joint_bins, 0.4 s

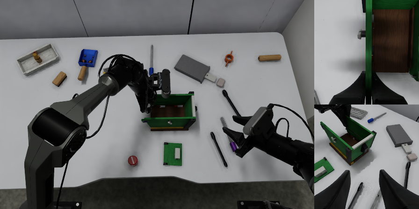R joints -18 66 -19 -100 -47 54, 247 -212 154, 58 62 -53, 73 -68 0, 41. L joints -30 125 -94 -12 54 67, 374 27 61, 0 -25 -97, -100 -1 0, 6. Camera 9 2 853, 40 0 -92, -1 -100 -1

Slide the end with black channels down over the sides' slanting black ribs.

128 128 128 128 128 128 104 119 119 145 139 112 66 0
